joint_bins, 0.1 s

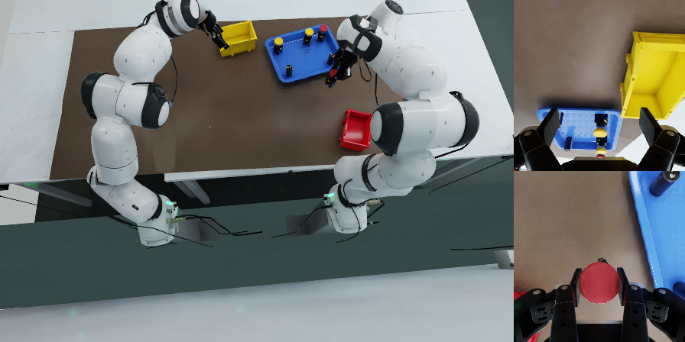R joints -17 -12 12 -136 25 123 -107, 470 -376 145, 0 30 -95, 100 1 0, 40. L joints -46 26 23 -90 -39 123 -107, 656 68 170, 9 -45 -89, 97 25 -3, 87. Camera -243 -16 1138, 30 -2 -95, -6 -100 0

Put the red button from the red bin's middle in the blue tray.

128 127 128 128 128 128 128 2 128 128 128 128 128 128 128 254
